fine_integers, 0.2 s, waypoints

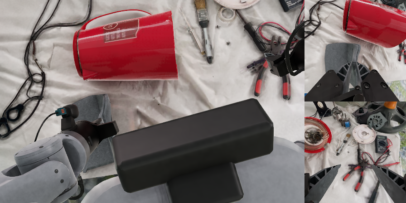R 253 -318 158, 54 10 -84, 24 -97 3, 78. L 199 114 112, 37 -31 -88, -3 -95 32, 9. Camera 48 36 985, 19 -5 -98, -27 -96 0
25255,-31764,15826,-29507,-3760,-8901,7840,19916,11359,11242,27621,405,5409,905

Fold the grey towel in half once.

25255,-31764,15826,-29507,-3761,-8901,7840,19699,14055,10669,27388,1179,5303,0
